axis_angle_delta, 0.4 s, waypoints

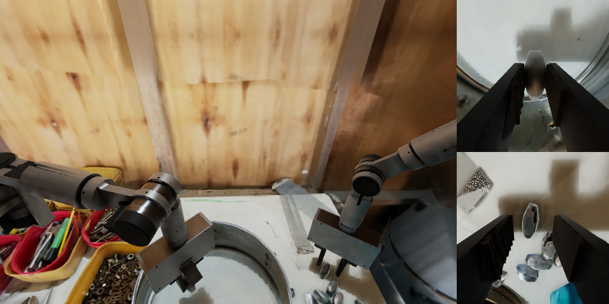R 572 -271 44, 0 0 -100, -57 -82 1, 40. L 501 103 111, 2 0 -100, -66 75 -2, 22. Base. Camera 253 2 638, 83 1 -56, 0 -100 -1

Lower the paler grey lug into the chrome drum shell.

right position: 0.0 0.0 0.0; rotation: 0.88 -0.28 0.38 0.1
left position: -2.8 0.1 -6.3; rotation: 0.04 0.34 -0.94 3.3; gripper: 0.0
base: 0.0 0.0 0.0
